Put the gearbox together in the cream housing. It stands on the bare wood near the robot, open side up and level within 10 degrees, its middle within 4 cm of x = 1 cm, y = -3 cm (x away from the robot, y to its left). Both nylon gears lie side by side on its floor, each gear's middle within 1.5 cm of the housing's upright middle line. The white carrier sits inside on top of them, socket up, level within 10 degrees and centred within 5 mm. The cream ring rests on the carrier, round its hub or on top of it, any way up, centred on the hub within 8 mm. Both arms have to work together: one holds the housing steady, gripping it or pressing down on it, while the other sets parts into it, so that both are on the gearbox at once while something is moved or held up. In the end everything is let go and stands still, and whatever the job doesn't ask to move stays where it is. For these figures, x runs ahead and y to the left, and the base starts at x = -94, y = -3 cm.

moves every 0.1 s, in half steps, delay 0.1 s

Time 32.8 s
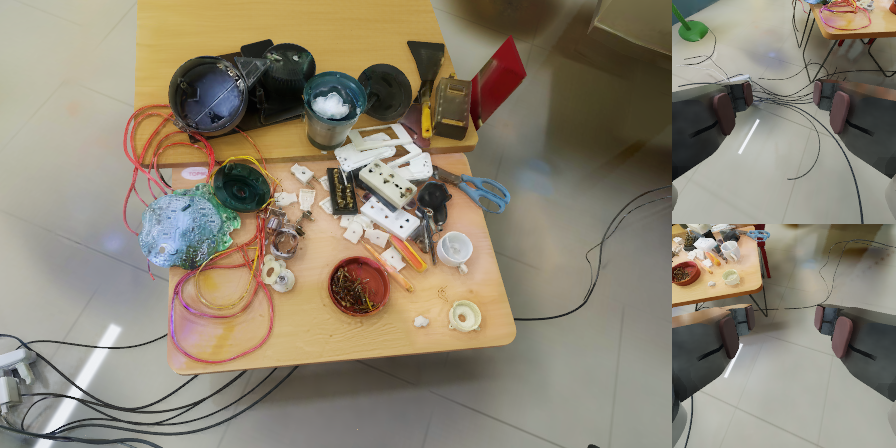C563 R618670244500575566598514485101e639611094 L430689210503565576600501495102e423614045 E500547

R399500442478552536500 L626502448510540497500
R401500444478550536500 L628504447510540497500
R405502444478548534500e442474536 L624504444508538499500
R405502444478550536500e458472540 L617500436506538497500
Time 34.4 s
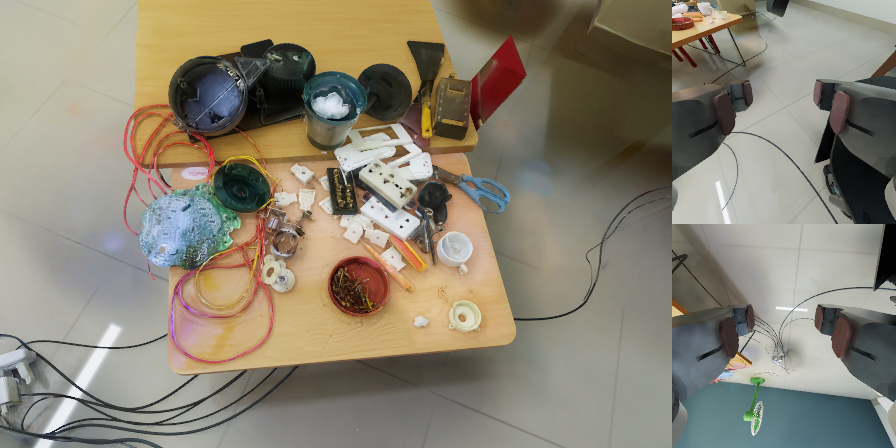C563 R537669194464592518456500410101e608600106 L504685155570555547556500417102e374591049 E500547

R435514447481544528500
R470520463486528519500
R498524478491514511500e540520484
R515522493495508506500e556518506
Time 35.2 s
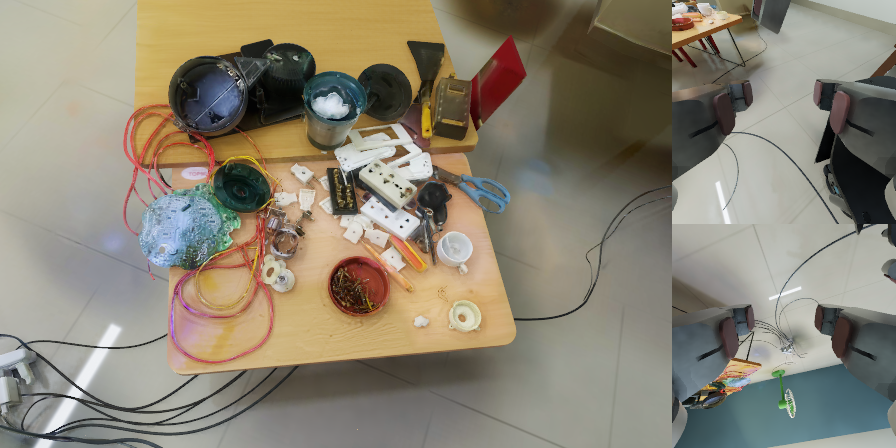C563 R530673186455587517439484423101e616606099 L503685155570555547555500417102e374590050 E500547

R506506501
R504506500
R504504500
hold
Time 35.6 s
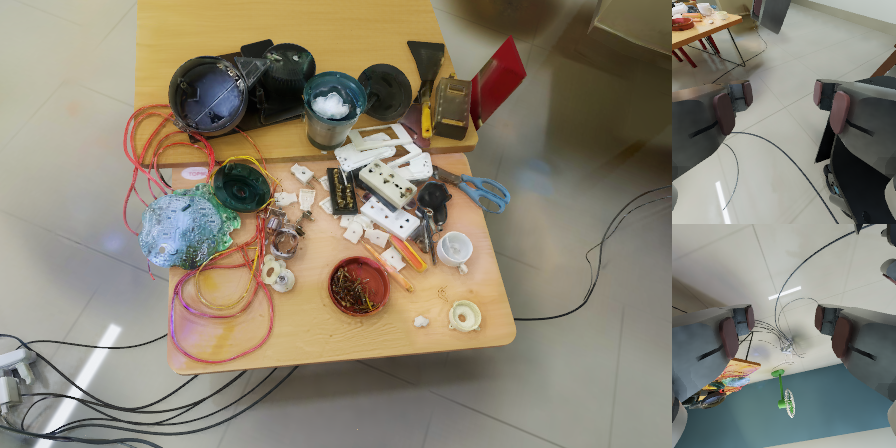C563 R531674187455587518438484423101e617606100 L503685155570555547555500417102e373590050 E500547

hold
B505502500
B509503500
B514505500
B517506500
B519507500
B519507500
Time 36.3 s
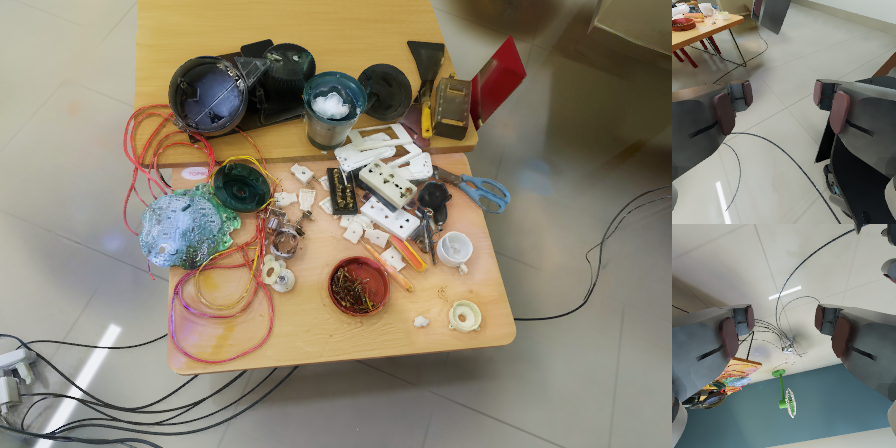C563 R529674190455587518438484423101e616606103 L502685158570555547555500417102e372590053 E500547

B519507500
B519507500
B519506500
B519506500
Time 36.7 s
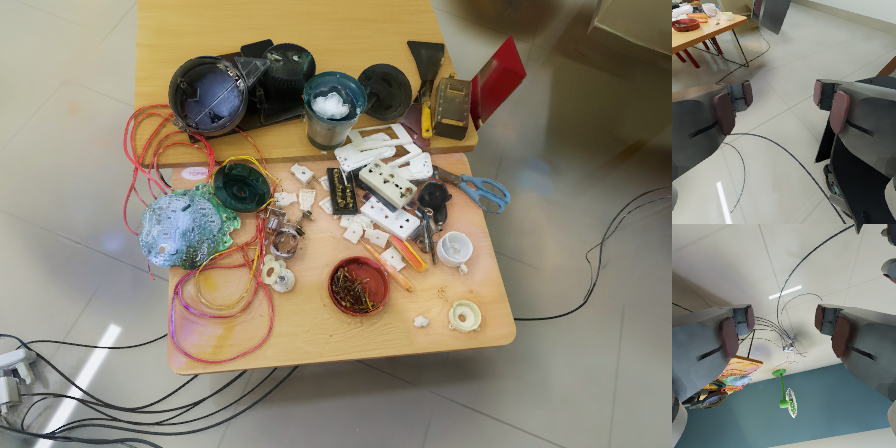C563 R527674195455587518438484423101e614606108 L500685163570555547555500417102e370590058 E500547

B519506500
B519507500
B519507500
B519507500
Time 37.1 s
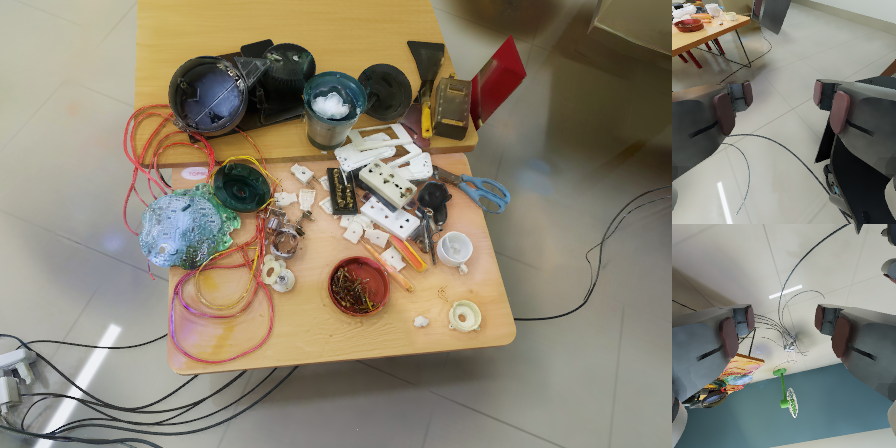C563 R525674200455587518438484423101e612606112 L498685168570555547555500417102e368590062 E500547

B519507500
B519507500
B519507500
B519507500
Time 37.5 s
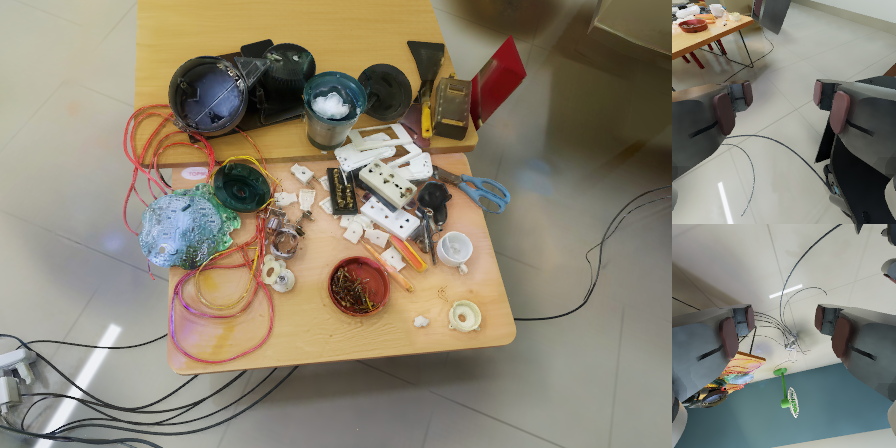C563 R523674204455587518438484423101e610606117 L496685172570555547555500417102e366590067 E500547

B519507500
B519507500
B519507500
B519507500
